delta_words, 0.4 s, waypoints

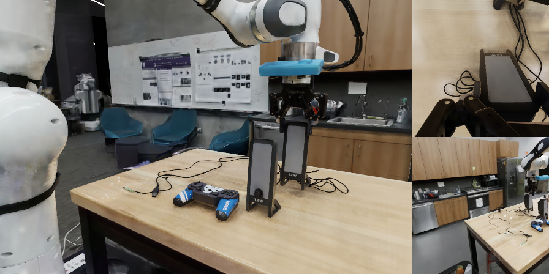R 226 134 697, -1 100 0, -80 -1 60, 64. Camera 305, -1 20 98, 100 3 0

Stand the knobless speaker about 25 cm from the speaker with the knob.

R right 57 up 1 near 145 tipaway 0 close 40
